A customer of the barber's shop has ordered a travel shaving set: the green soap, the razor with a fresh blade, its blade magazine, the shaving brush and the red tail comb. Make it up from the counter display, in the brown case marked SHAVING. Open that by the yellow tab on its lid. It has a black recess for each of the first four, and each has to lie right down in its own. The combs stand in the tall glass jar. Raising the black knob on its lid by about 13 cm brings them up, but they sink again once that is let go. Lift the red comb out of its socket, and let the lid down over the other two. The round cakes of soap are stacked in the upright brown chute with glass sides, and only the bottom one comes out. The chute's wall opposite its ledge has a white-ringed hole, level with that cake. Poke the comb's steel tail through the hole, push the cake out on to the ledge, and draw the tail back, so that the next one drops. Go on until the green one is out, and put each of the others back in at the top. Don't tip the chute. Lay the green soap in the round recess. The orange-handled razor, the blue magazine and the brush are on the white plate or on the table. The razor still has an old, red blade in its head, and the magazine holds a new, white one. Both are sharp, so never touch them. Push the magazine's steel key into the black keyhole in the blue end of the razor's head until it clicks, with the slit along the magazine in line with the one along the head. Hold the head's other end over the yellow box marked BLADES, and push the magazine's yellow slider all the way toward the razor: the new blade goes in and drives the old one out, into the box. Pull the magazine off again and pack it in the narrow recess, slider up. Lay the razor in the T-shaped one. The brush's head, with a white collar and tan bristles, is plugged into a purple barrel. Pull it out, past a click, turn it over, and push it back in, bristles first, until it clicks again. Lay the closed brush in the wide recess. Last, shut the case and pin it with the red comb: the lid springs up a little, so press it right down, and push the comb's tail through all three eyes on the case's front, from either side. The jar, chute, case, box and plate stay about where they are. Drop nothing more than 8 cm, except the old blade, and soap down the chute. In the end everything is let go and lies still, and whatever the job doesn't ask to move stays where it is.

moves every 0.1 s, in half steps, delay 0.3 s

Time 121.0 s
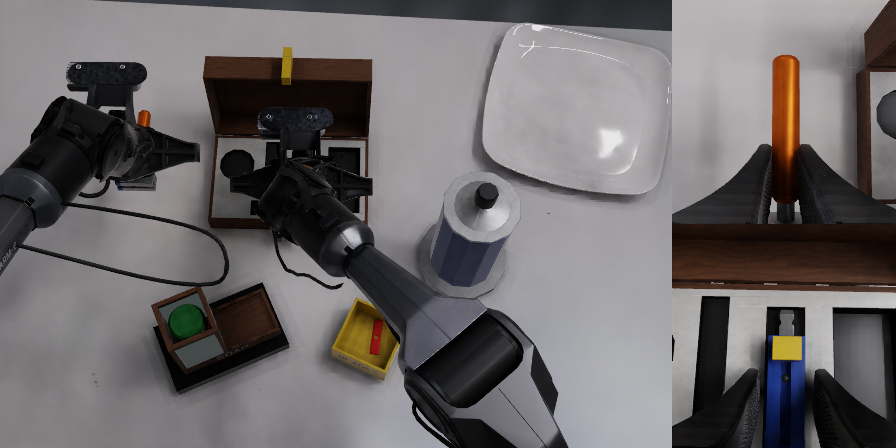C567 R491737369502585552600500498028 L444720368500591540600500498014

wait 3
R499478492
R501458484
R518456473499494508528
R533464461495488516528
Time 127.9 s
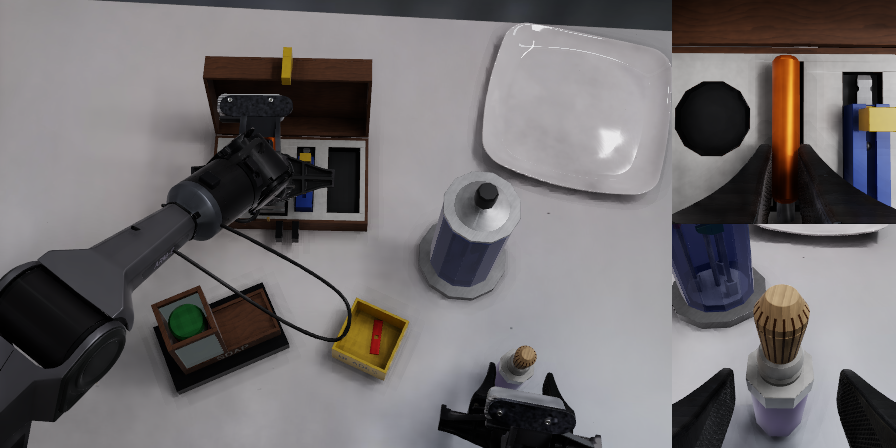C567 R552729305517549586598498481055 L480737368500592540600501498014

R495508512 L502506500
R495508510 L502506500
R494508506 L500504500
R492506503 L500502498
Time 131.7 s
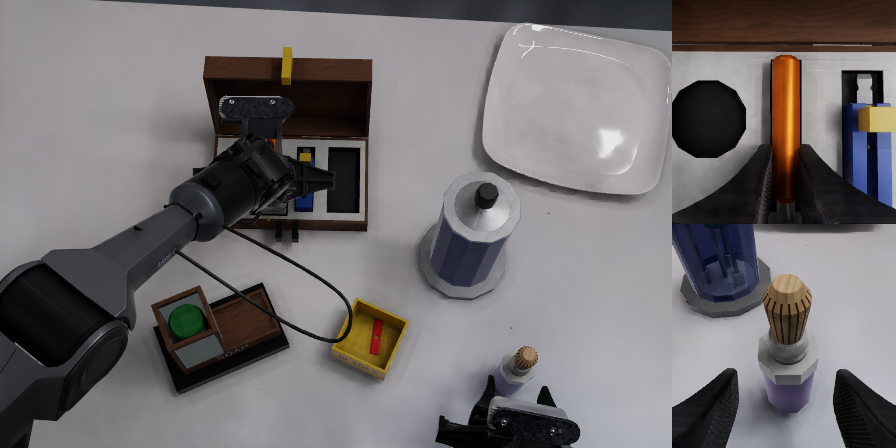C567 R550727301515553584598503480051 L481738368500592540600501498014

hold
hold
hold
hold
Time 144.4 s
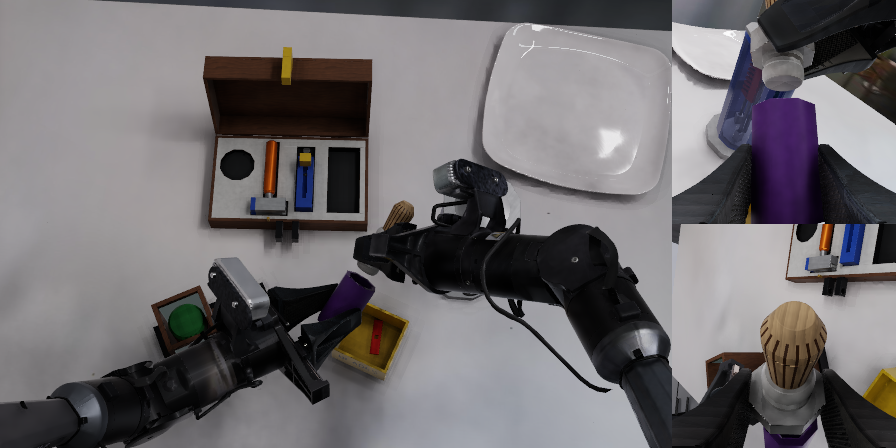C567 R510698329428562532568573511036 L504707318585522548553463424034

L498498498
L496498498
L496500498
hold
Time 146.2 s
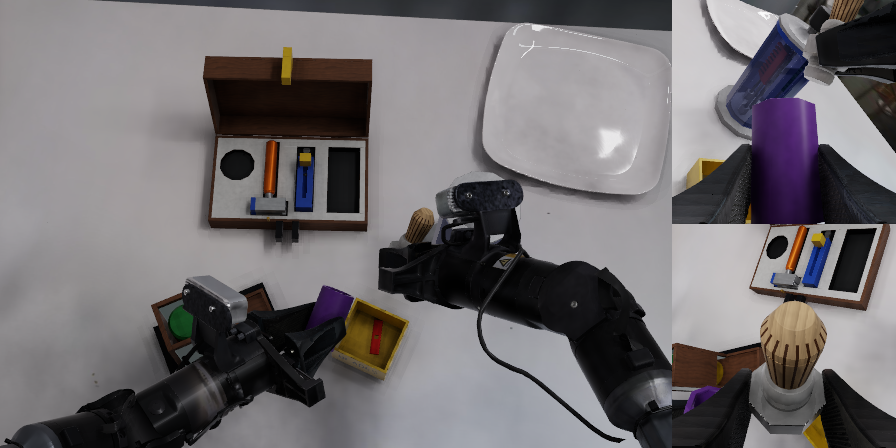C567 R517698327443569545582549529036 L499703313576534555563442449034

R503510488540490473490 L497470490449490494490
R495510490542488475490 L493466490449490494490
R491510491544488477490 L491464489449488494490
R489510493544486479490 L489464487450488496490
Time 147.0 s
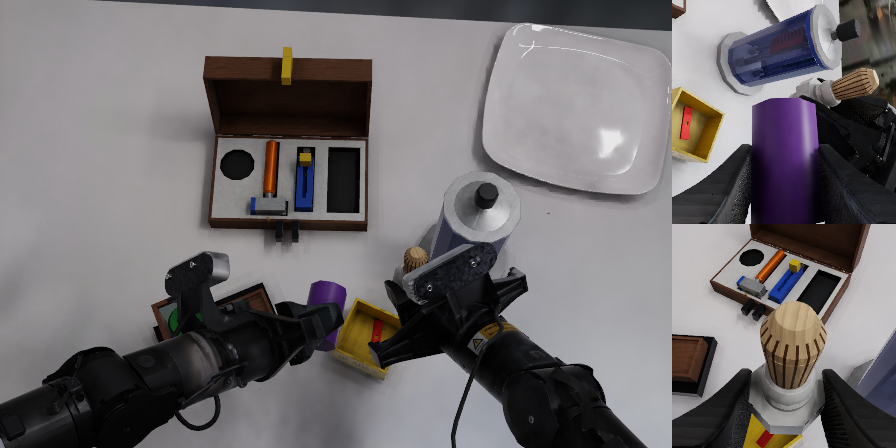C567 R519702323457560567587506550036 L498693310572555543562421498034

R490508503544484479490 L495466486449492494490
R486506505543480481490 L501468488449494492490
R481502508540478479490 L509474487449496492490
R473500508539472481490 L517480491447498490490
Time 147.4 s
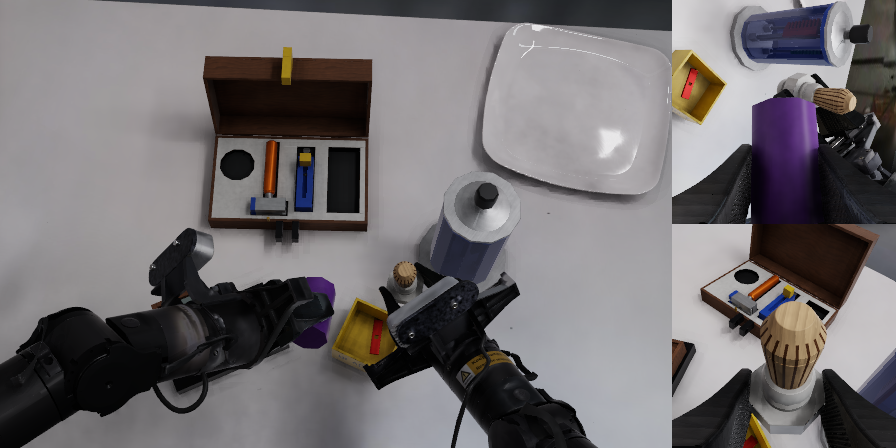C567 R518704323458547578582484554036 L496687310570563533559422522034

R466500507537470481490 L524484496447500490490
R460498507535466483490 L524496502453500492490
R458498507533466485490 L522504504461500493490
R468498502523474490490 L514506503474502496490
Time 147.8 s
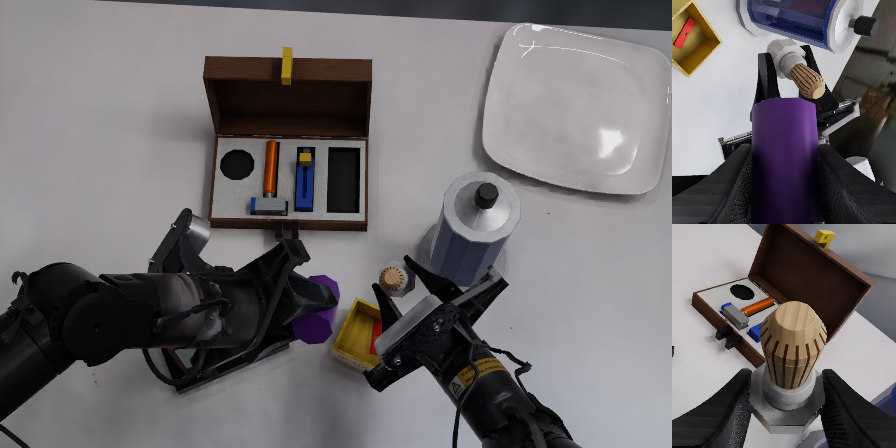C567 R515704325454535581573463557036 L498682309573565519553428544034

R468492502519478492490 L508508503484502497490
R470488504518482497490 L504508504490502499490
R472488504518482497490 L504508506492504501490
R474488502516482497490 L504508504494504500490
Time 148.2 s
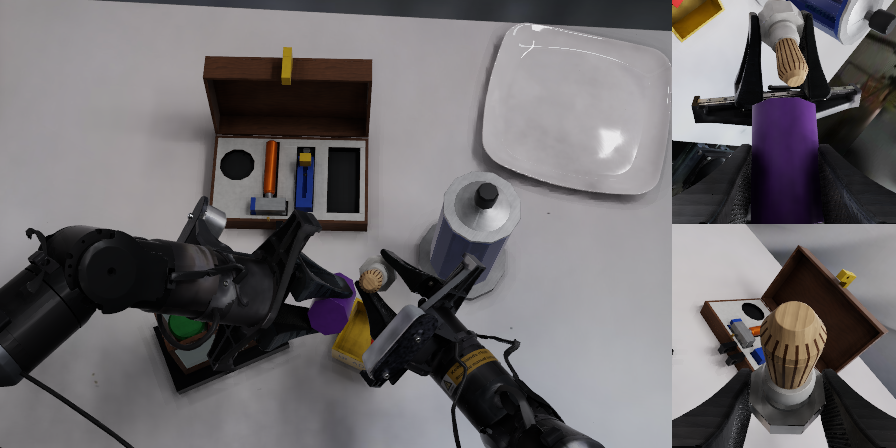C567 R510705327444527578560448561036 L501682310576565508549435558034

R478490500512486499490 L502506502
R478488500512488499490
R478488500512488499490
R480488502512488499490
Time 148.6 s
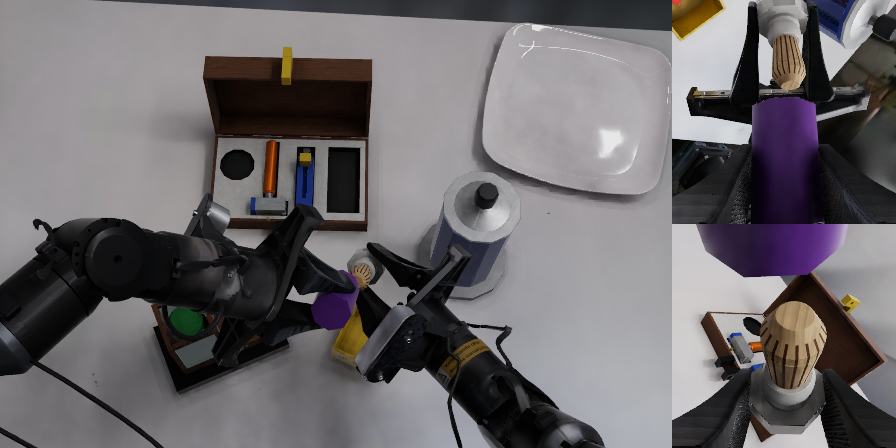C567 R507704329439523576553441561036 L502684312576564506549436559034

R484490499508492501490
R488494497506494502490
R492494495502496502490
R492494495
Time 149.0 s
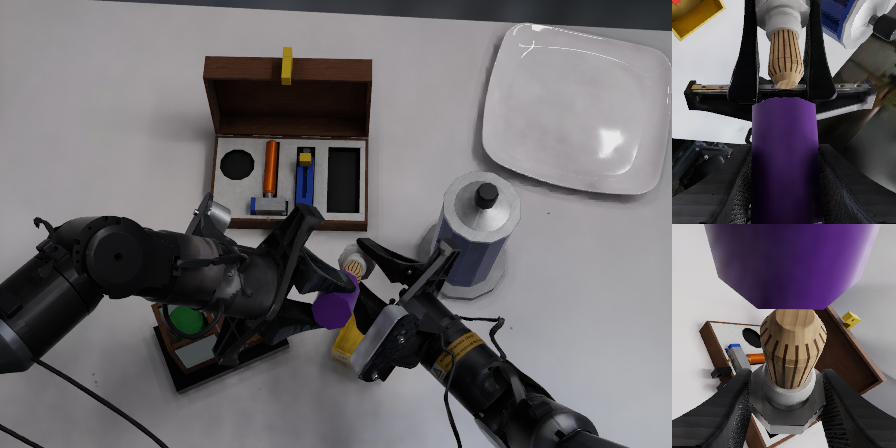C567 R505703330436520574550437560036 L502684312576564506549436560034

R492494495
R491496493
R492496495
R494496494
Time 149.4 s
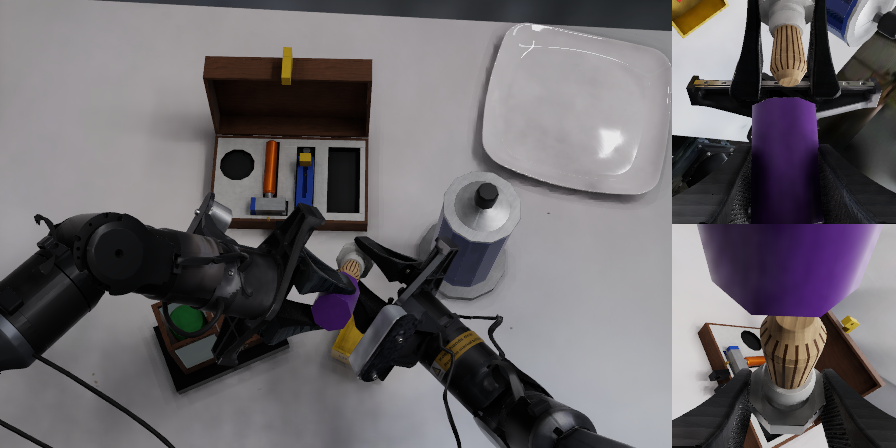C567 R504703330436519574549437559036 L502684311576564504550437560034

R496496496
R496496496
R498496498
hold
hold
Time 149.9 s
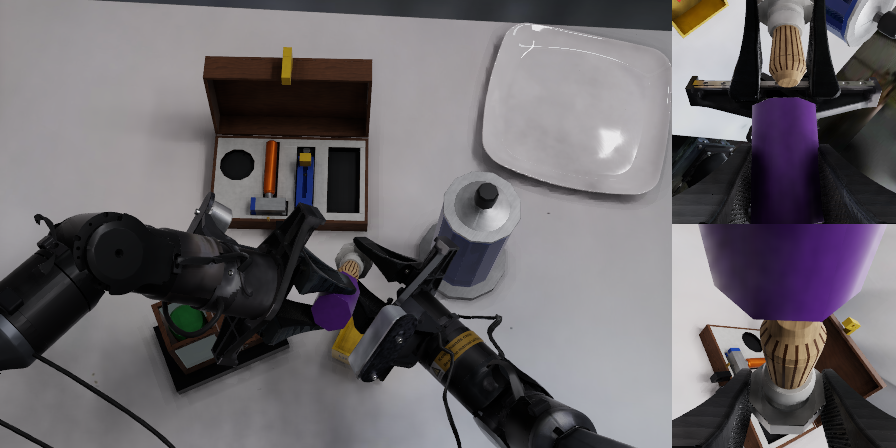C567 R504703330435519574549437560036 L502684311576564504550437560034

hold
L500502504
L503502508
L503504510
L503506508
L500508506
L500508506
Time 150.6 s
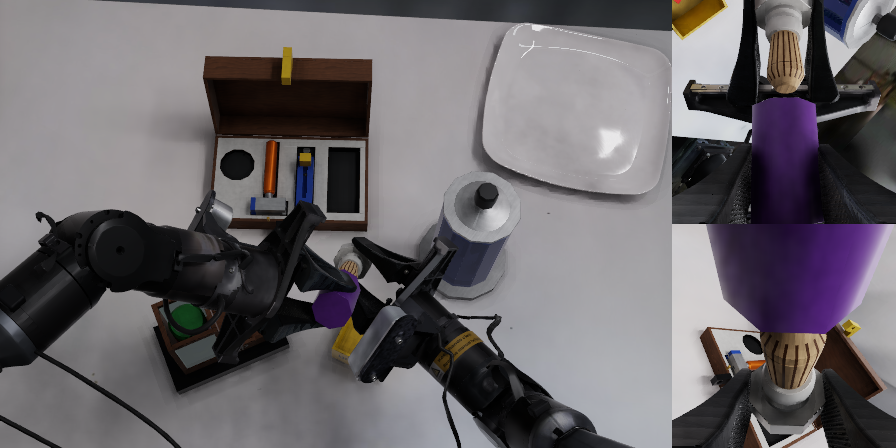C567 R504703329435519573549437560036 L502684312576564504550437560034

L501508508
L503510508
L503510508
L503510508
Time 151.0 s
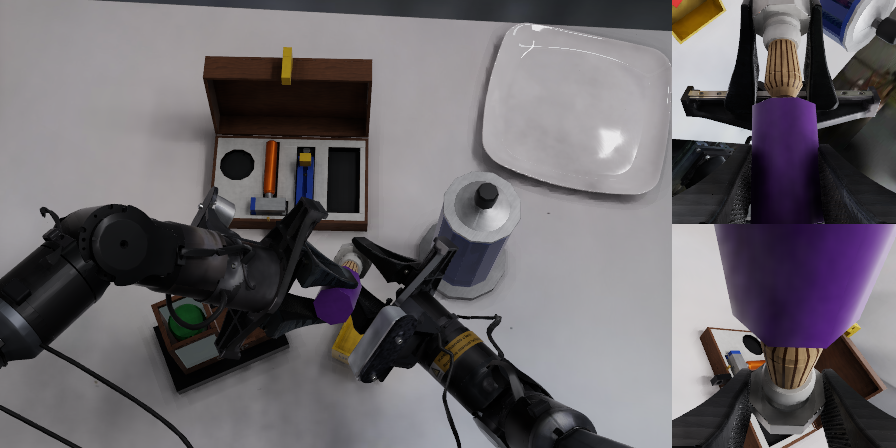C567 R504703329435519573549437560036 L502685313576564504550437560034

L501508510
L501508510
L501512514
L503516518
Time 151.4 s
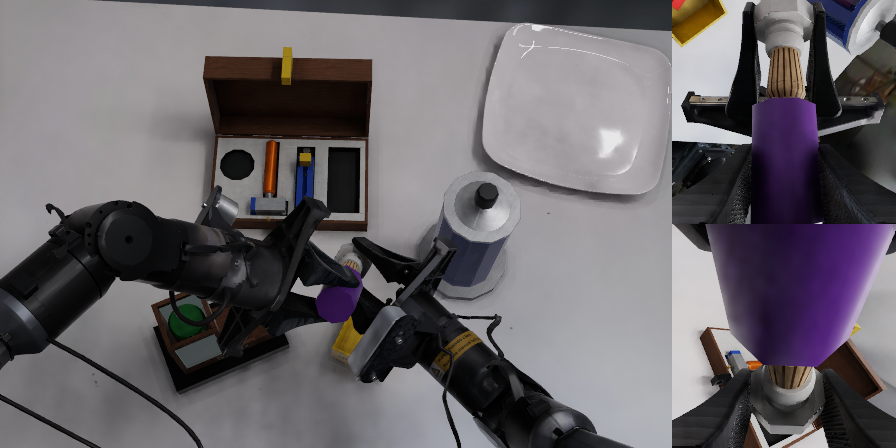C567 R504703329435519573549437560036 L503687314576565503551438560034

L504520520
L504520522
L504522520
L504522520
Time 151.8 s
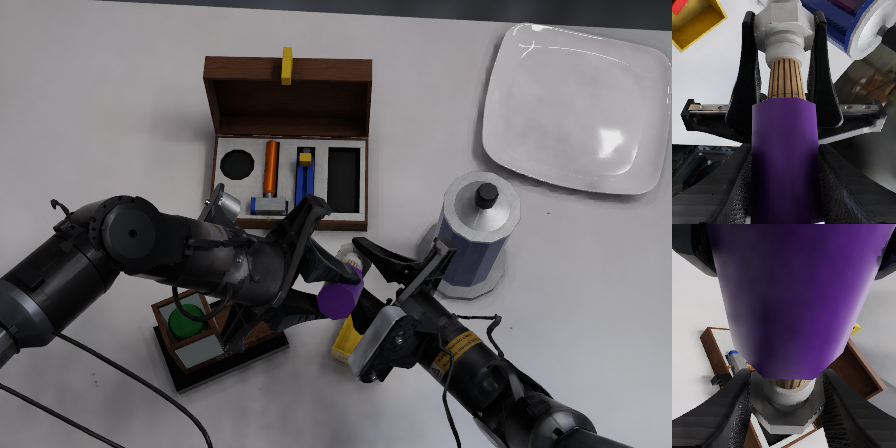C567 R504703329435519573549437560036 L503688315576564503551438559034

L503520518
L503518516
L503516514
L501514514
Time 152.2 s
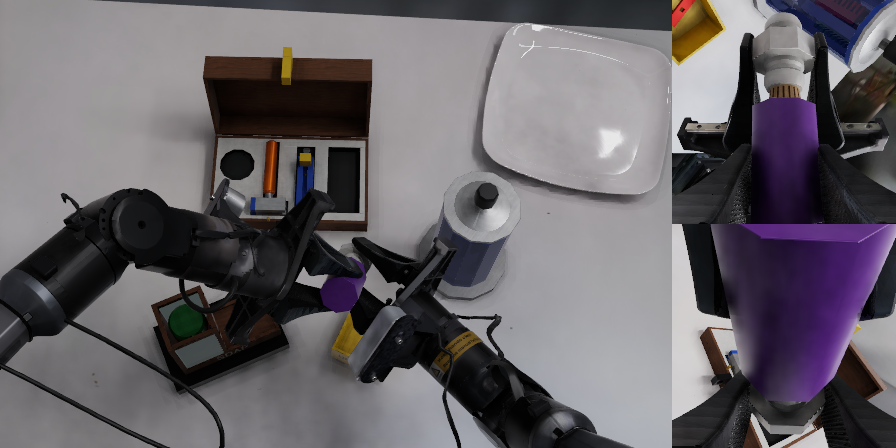C567 R504703329435519573549437560036 L504691318576564503551438560034

L501514514
L501514514
L503516514
L503516514
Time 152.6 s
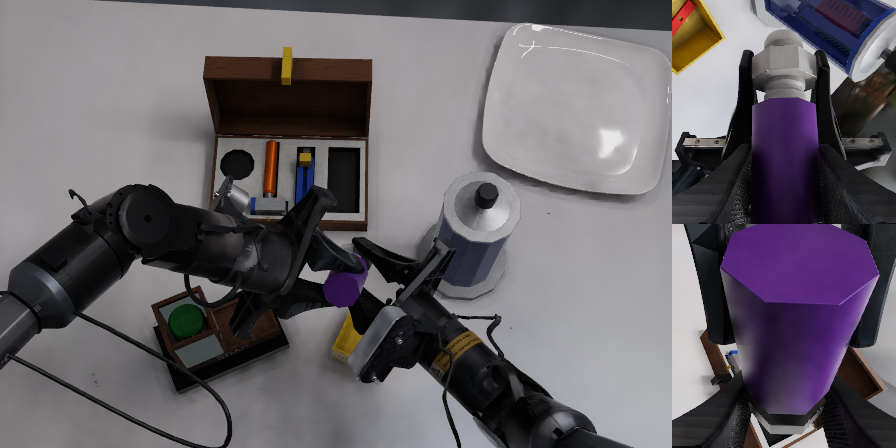C567 R504703329435519573549437560036 L504693320577564503550437560034

L503518514
L503520516
L503516514
L501510508
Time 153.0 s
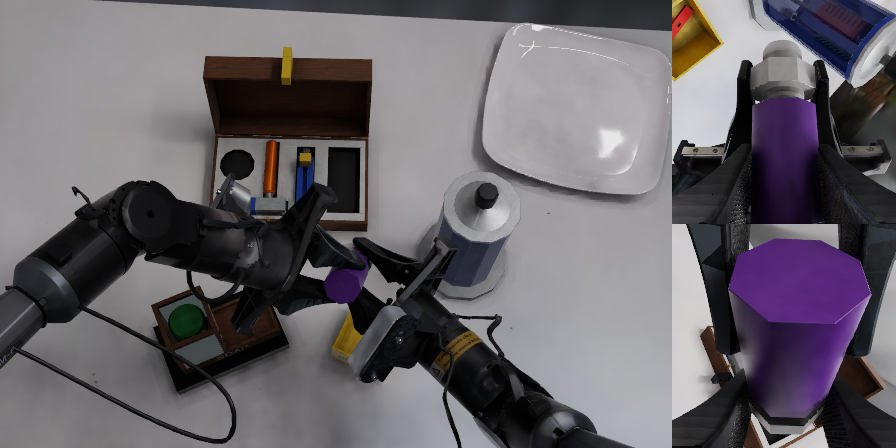C567 R504703329435519573549437560036 L504695321577564503550437559034

L500506506
L500506506
L500504502
L500500498
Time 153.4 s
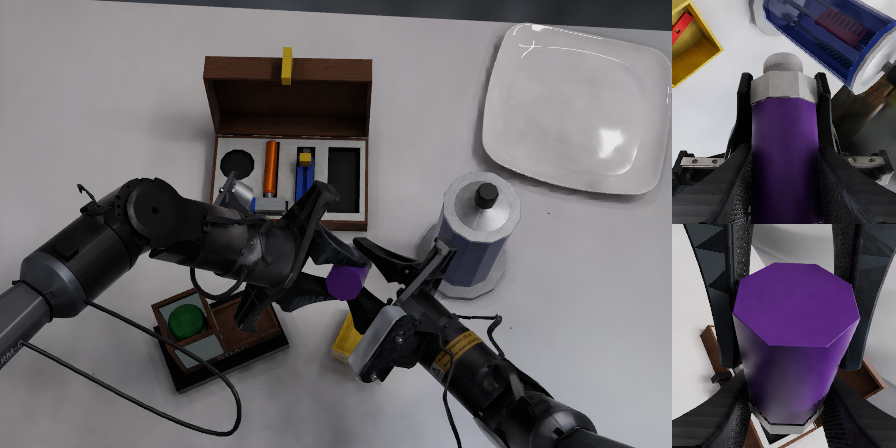C567 R504703329435519573549437560036 L505696322577564503550437560034

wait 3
L496500502
hold
hold
L498502502
L498502502
L498502502
hold
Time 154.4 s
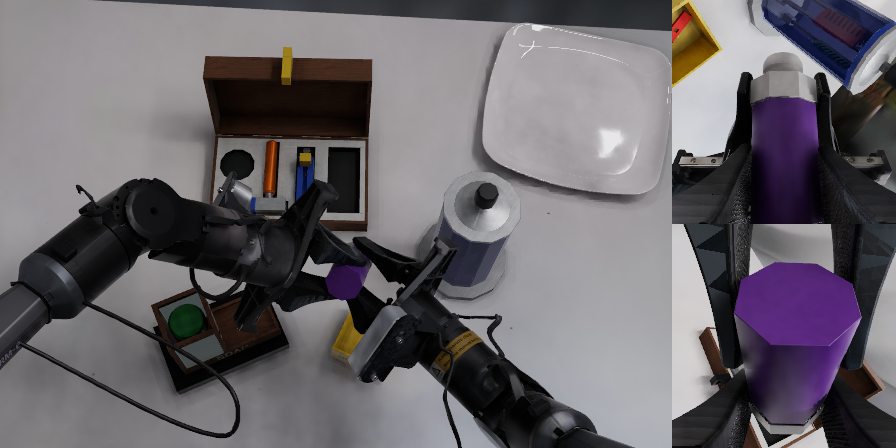C567 R504702329435518573549437560036 L505696322577564503549437560034

hold
R500502500500500500517
R500502500500500500517
R500502500500500500514
R504508500 L502500496
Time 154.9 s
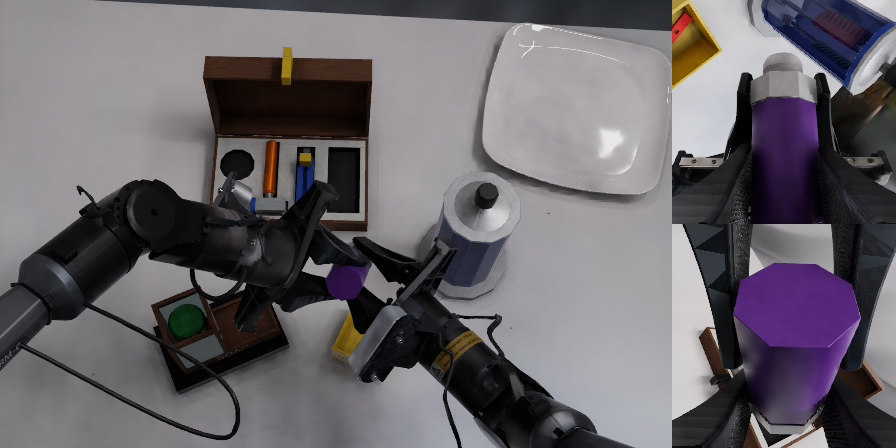C567 R504702329435518573549437560037 L505696322577564504550437560034

R504510500 L502498494
R504510500 L502500494
R504510500 L502498494
R504510500 L502500496
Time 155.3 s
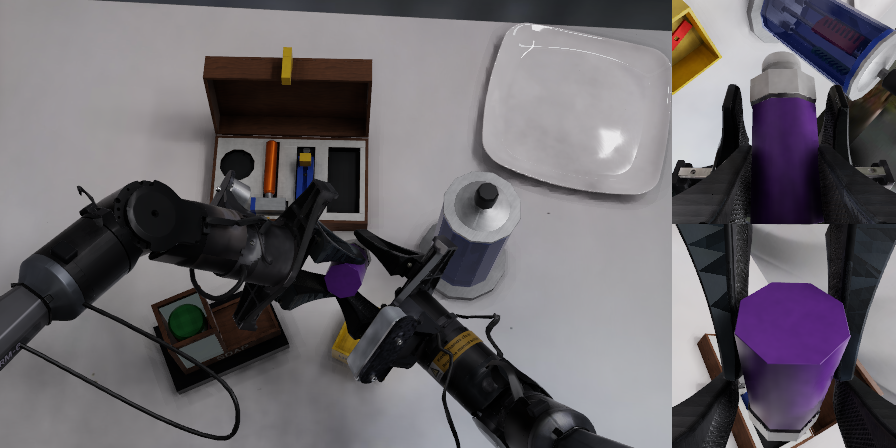C567 R503701329434517573550437559052 L504696323576565505549437559034

R504508500
R502508500
R502506500
R502504500
R502504500
R515500483
R528496468
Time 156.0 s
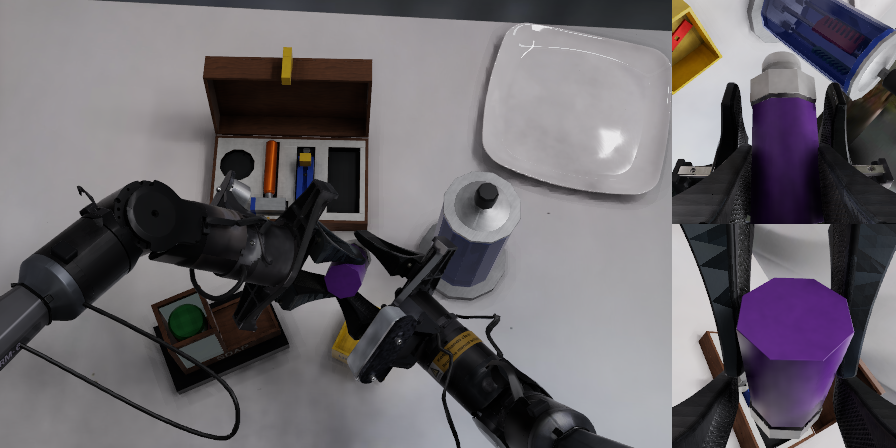C567 R503702329434517573550437560052 L504696323576565505550437560034

R553492464496504506500
R572486466493508513500
R558486477493508515500
R554484496490512521500
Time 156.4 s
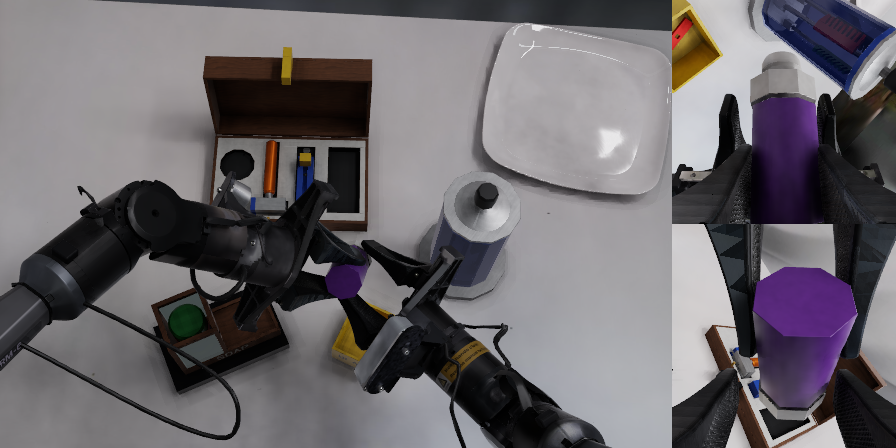C567 R506703326435519573549437560052 L504696323576564505550437560034

R559484511486518527500
R564482523483522533500 L498506506504504506490
R564480525483522537500 L499512514509504511490
R560478527483522537500 L498524528518506521490
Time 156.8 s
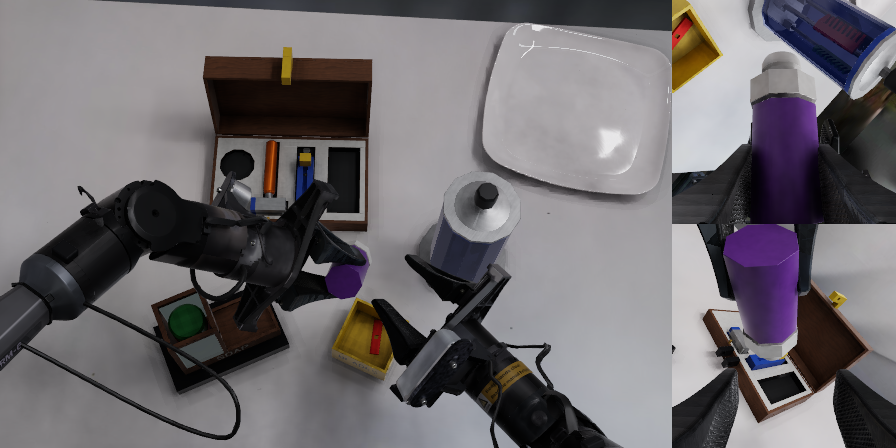C567 R517702323438519576557445560052 L504696323576564505549437560034

R560478527483522537500 L495532540524508528490
R560480527483522537494 L496538546529510534490
R560480529483522535494 L494540551533510536490
R557478534483520535500 L494538557535508535490
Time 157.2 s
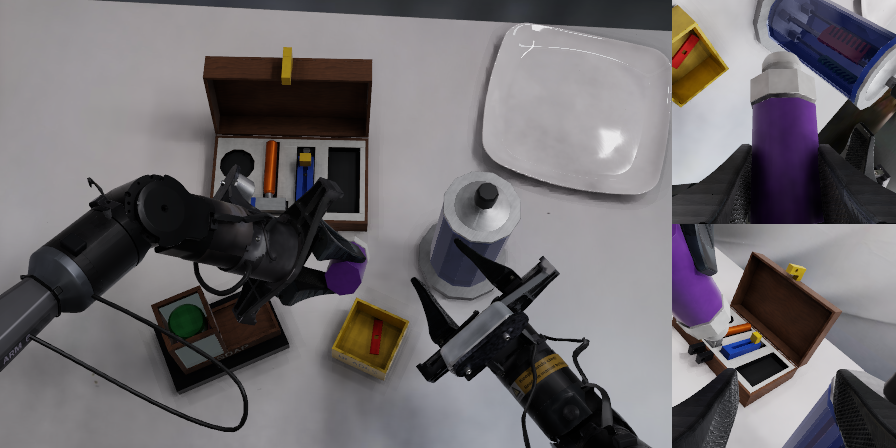C567 R528701328446518582574464556052 L504699325572569505555438556034

R555478538483520535500 L495538561537508533490
R545478539486516529500 L495536563539508533490
R533482538490514523500 L495536565539510533490
R518486527495508514500 L495534565539510533490
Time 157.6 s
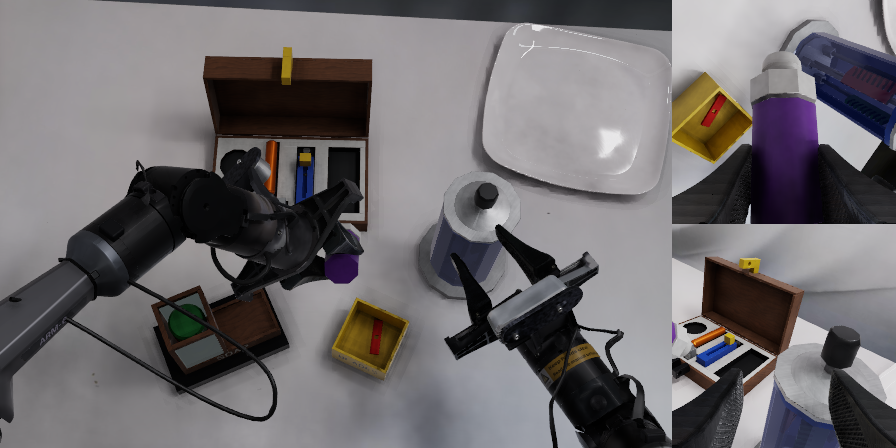C567 R538699332454518587586486549046 L503707331558581511571444543034

R511494515496504506500 L495534567539510533490
R507496508 L497532566539512535490
R504496506 L497530566539512535490
R504494506 L501526566539512533490
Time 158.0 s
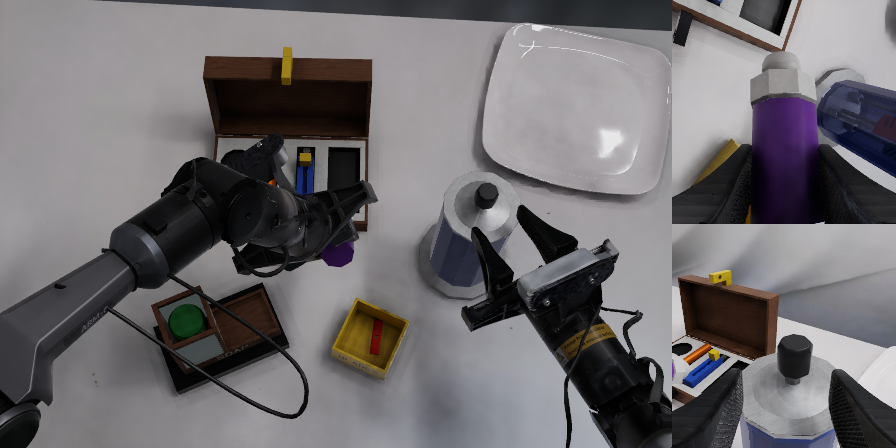C567 R542697337458518589590499543046 L501715339542588521583453530034

R502492506 L505522566539514531490
R502494504 L511516563539514531490
R502496502 L515512563538516529490
L519508561540516529490
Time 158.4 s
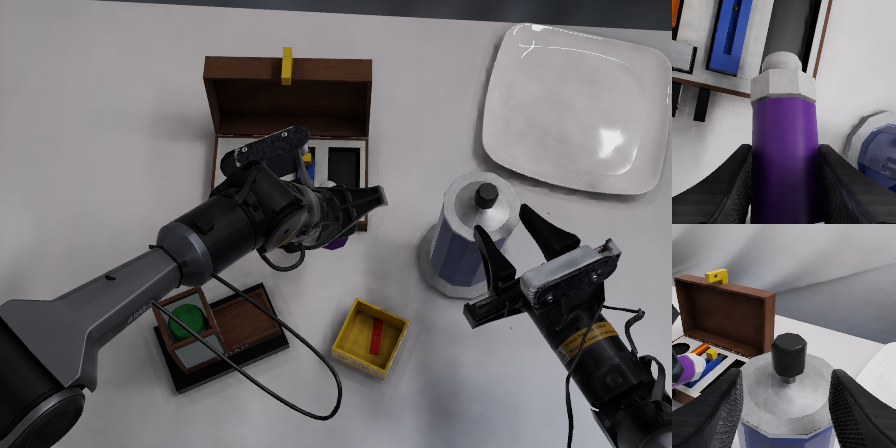C567 R543697337458518589590500543046 L500723348525591533593468517034

L521506559540516529490
L522504554536514527490
L520502547532514524490
L515500539528510520490
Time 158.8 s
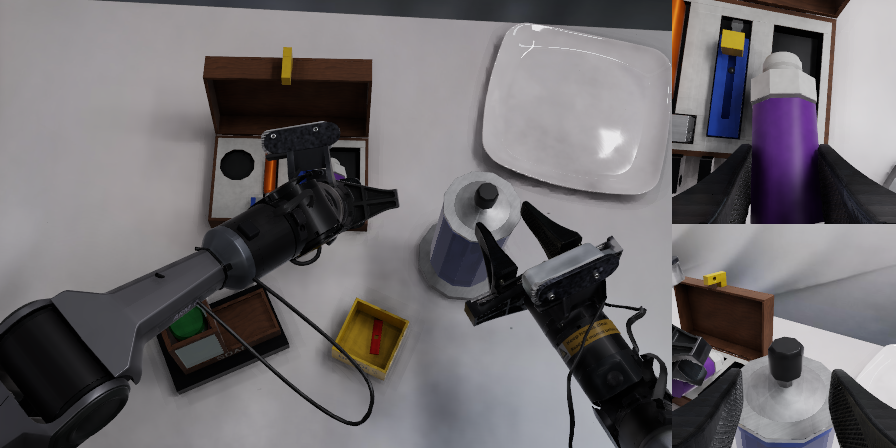C567 R543696338458518589591500542046 L500728357511587547599485505034

L508496525519508513490
L507496517512504505490
L509498511508504501490
L509500509508504501490
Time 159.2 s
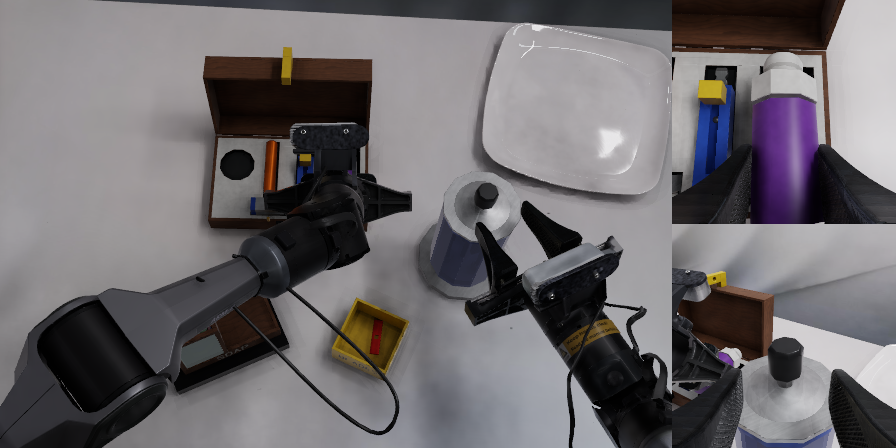C567 R543696338458518589591500542046 L503731363504581559600497497034

L509502509508504501490
L509504509508506501490
L511504507508506501490
L513500507508506499490
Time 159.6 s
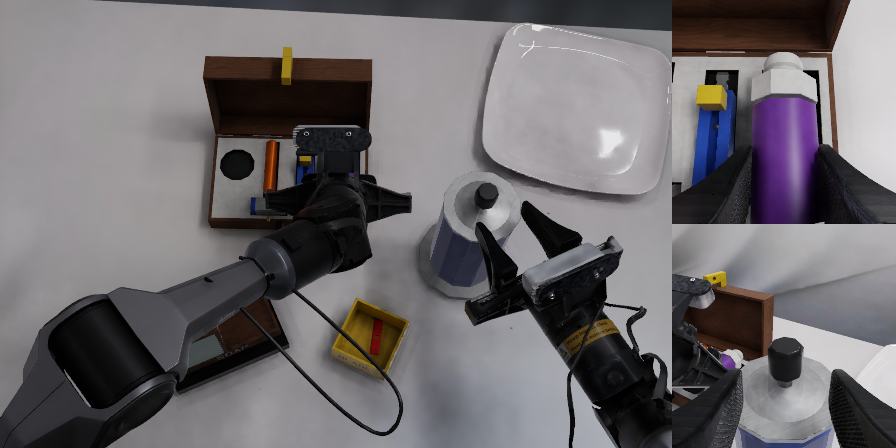C567 R543696338458518589591500542046 L502733364502580560600499498034

L510498505506506500490
L510494503506506500490
L510494501504506500490
L510494501504506500490
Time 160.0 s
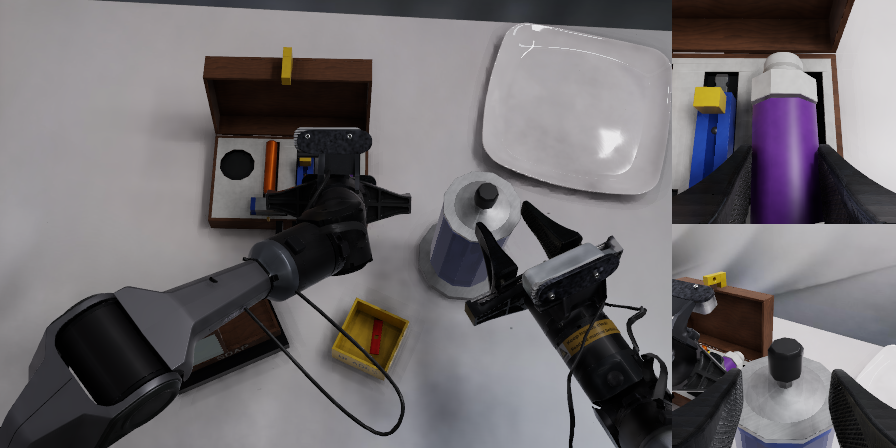C567 R543696338458518589591500542046 L502735365501579562600500498034

L510492503504506500490
L508494501504506500490
L506494502
L504496500
L502496500
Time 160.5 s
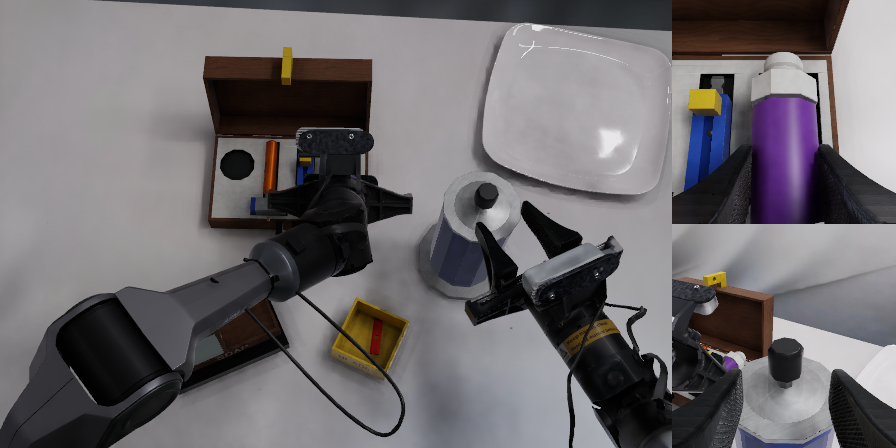C567 R543696338458518589591500542046 L503735365502578562600500496034

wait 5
R491502517 L500498502502498498490
R482504529 L502500502504498496490
R484508529500500502500
R486512527 L502500500504498496490
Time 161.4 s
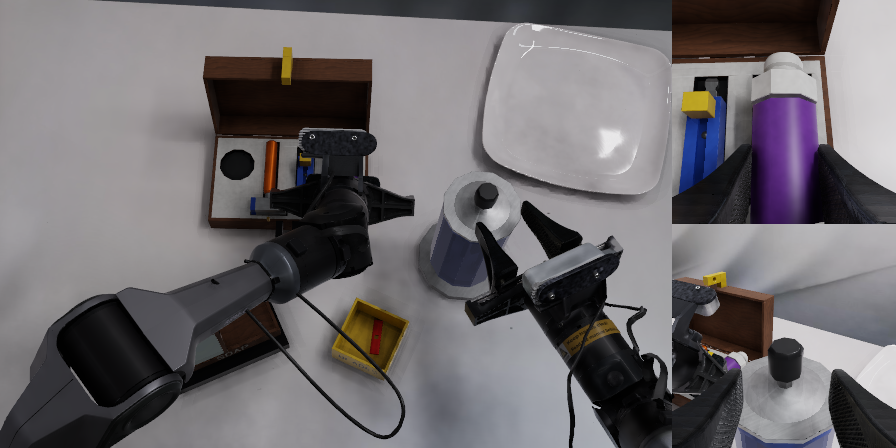C567 R543696338458518589591500542046 L504735365503578563600500495034

R486510525
R486506523 L502500500502498496490
R488504521 L500500500502498496490
R491506515
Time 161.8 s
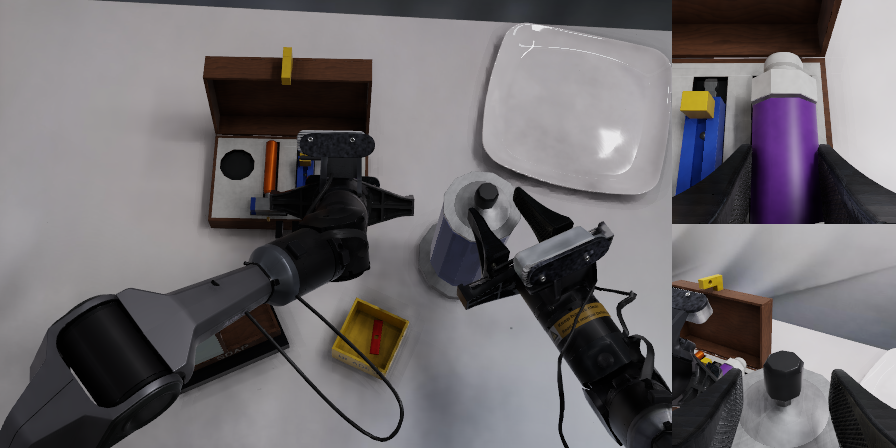C567 R541697342458518589591501542046 L504735365504577564600499496034

R491506513 L498502500
R491506511 L500504500
R493506509 L500506500
R494506504 L500506500
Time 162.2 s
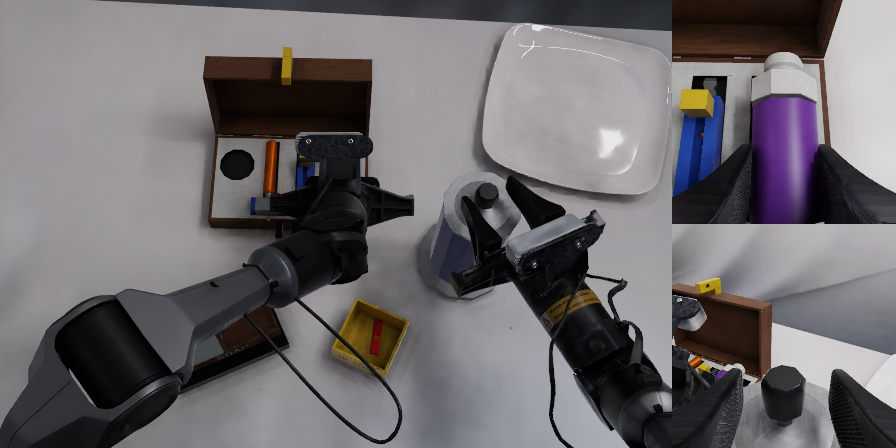C567 R540697345458517589591501542046 L504735365505576565600497497034

R496506502 L500508500
R496506502 L500510500
R496506502 L498512498
R498504502 L498514498
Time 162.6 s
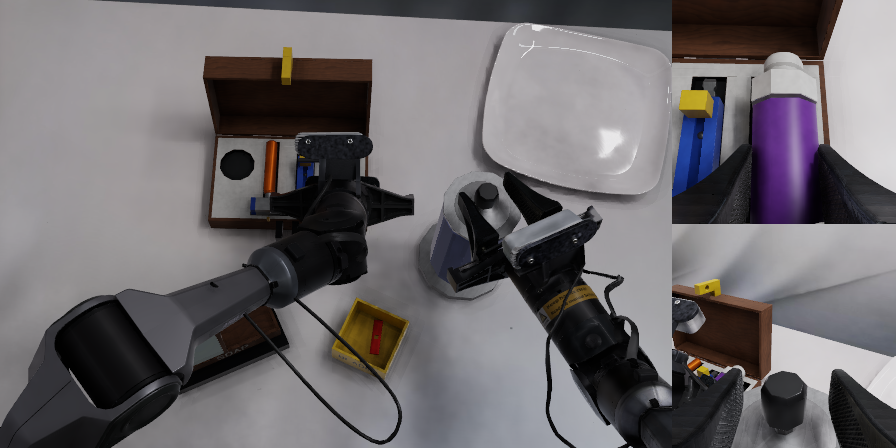C567 R539697346458517589591501542046 L504735365505576565600496497034

R498502500502500500460 L498514498
R498500500502500500460 L500514498
R498500500502500500470 L500514498
R500498500500500500478 L498514498
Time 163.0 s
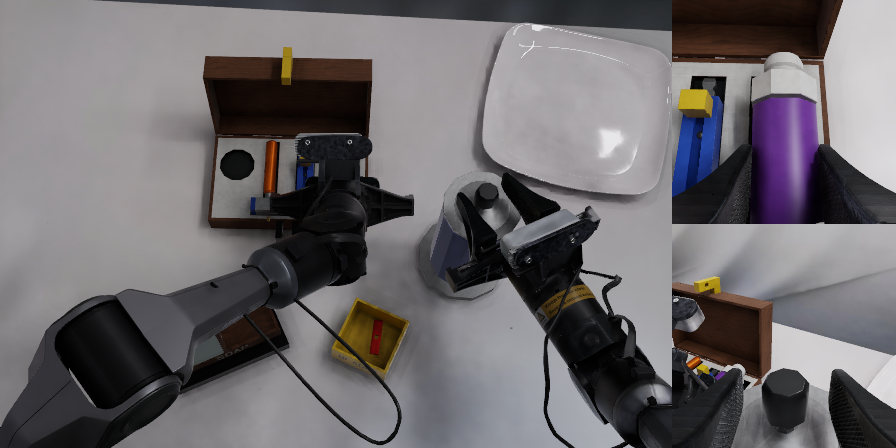C567 R539698347458518589591501542038 L504735365505575566600496497034

R500498500500500500478 L498514498
R500500500500500500478 L498514498
L498512498
L498512498
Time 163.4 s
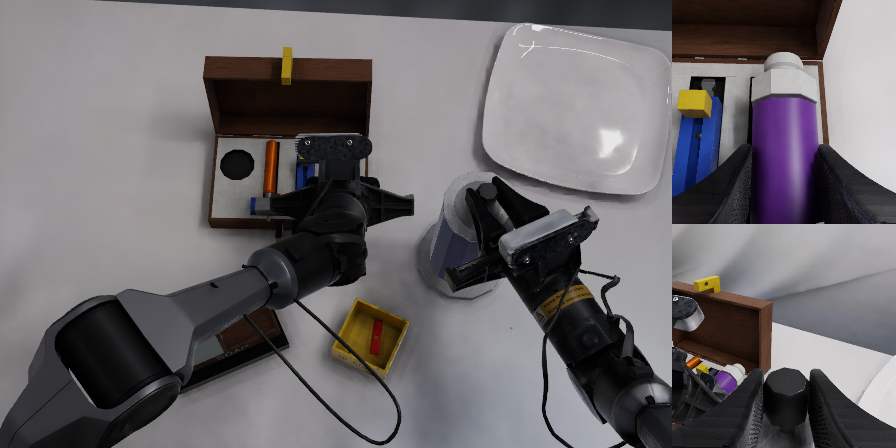C567 R539698347458518589591500542023 L504735365505575566600496497034

L498508500
L500504500
hold
hold
hold
